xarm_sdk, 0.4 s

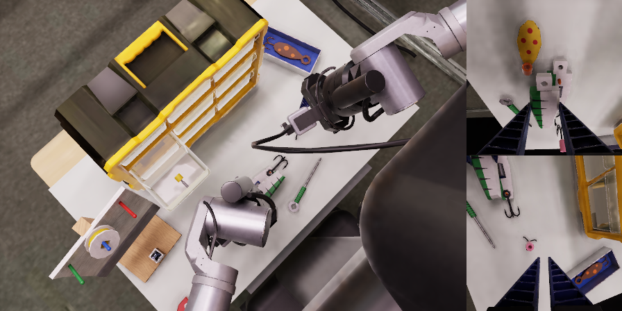R 261 -221 129, 25 23 -94, 96 -19 20, 14. L 202 -32 49, 1 -30 -95, 100 0 1, 41. Camera 178 82 1016, 14 -14 -98, -71 -71 0
right.set_servo_cartesian([260.8, -220.8, 128.9, 167.8, -15.8, 82.3])
right.set_gripper_position(117)
left.set_servo_cartesian([202.2, -32.1, 48.8, 179.4, 17.3, 89.8])
left.set_gripper_position(339)

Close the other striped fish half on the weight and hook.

right.set_servo_cartesian([260.2, -221.0, 128.2, 167.8, -15.7, 82.4])
right.set_gripper_position(122)
left.set_servo_cartesian([206.1, -31.0, 42.9, 179.5, 17.1, 89.7])
left.set_gripper_position(2)
